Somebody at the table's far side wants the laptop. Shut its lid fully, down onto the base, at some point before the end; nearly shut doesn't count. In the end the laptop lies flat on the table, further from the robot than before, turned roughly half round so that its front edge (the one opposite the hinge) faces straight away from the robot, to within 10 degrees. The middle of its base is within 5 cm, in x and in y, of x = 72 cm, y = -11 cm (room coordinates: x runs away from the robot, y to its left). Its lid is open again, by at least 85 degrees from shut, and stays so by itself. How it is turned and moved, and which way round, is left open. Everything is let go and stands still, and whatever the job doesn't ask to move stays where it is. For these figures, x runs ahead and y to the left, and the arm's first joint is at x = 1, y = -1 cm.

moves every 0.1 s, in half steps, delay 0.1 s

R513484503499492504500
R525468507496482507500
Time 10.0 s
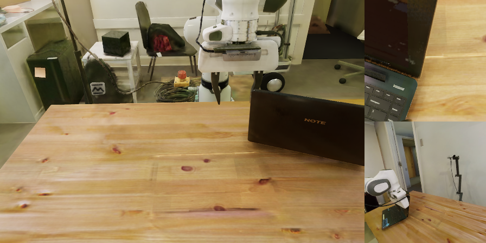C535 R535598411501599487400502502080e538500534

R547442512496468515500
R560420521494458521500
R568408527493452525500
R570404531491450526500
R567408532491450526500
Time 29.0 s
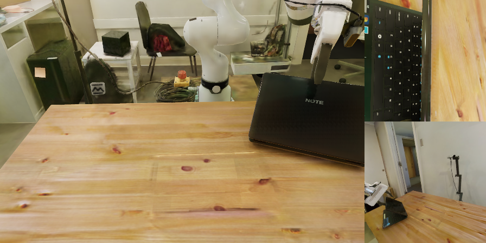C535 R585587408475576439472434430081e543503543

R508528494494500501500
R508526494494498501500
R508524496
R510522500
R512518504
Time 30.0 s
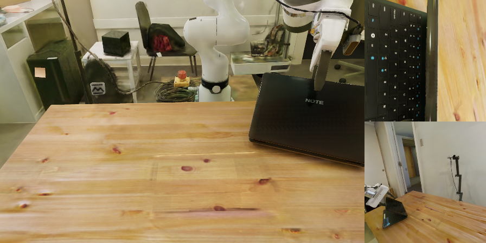C535 R585590406474573436474431432081e546502540

R502504501
hold
hold
hold
R500498497498502499460
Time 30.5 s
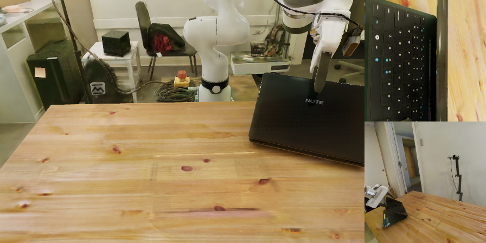C535 R586591406475573436473432432081e546502540

R499498494498502499460
R501498493497502500460
R500498490497502500460
R500496490499502502465
R499494489500502500483
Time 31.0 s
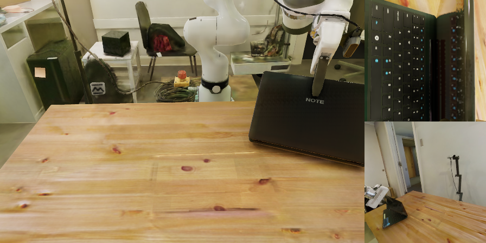C535 R586592406474573436472431433012e547502540

R499492489499500502493
R499492489499500502493
R495486481507500498493
R492480472515500494492
R487468459529500490492
R482456446540500486493
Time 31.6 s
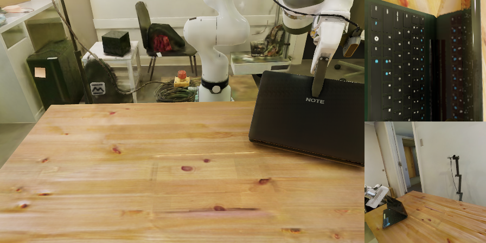C535 R586591406475574438471433432008e546502538

R478444438545500483493
R478436435548500482493
R480436442541498484493
R486434450536496488493
R495440468522494492493
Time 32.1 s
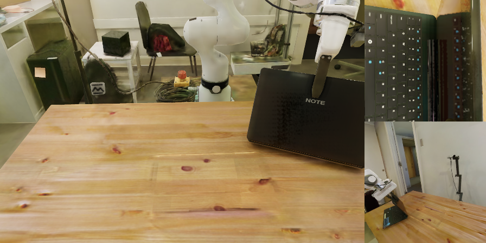C535 R581587397483589459463455419008e541499526

R502446478513492497493
R506448489506492499493
R508450496501494498493
R510450498501494498493
R508450499501494498493
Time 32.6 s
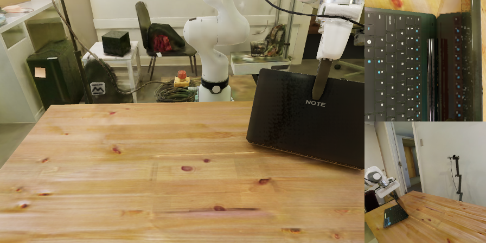C535 R580585394484593465463462415008e540499520

R508456499501494498493
R507468501
R503482503
R502494504
hold
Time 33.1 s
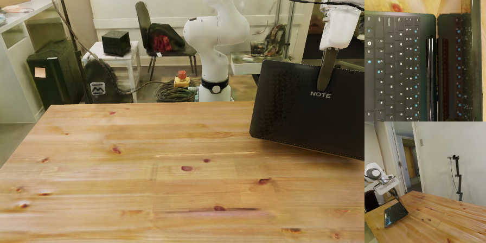C535 R581579393486593466465463414008e540498521

R500504503
R482506493501512498493
R466504485503524497493
R442504473503540497493
R422500460504552498493
R411502451505558497493
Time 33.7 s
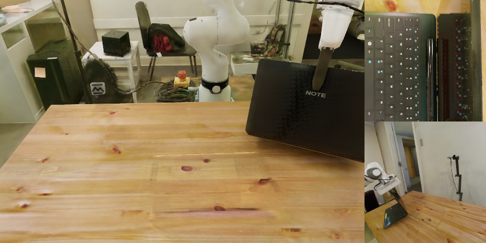C535 R577579393484594469456465417008e539498520

R411504448505560497493
R415506446505560497493
R418504446503560497493
R418500446503562497493
R414500448501562498493
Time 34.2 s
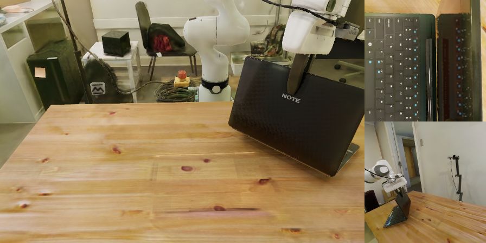C535 R562579389479596481429472435008e539499514

R414500450501564498493
R413502452500564497493
R415504456500564497493
R415506459500564497493
R418506464501564496493
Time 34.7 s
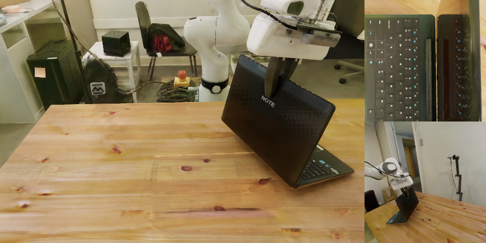C535 R548578384478597491410476463008e537499506

R420508465501564496493
R423508471501564496492
R425510472499566494493
R428510475499566492493
R428510477499566492493
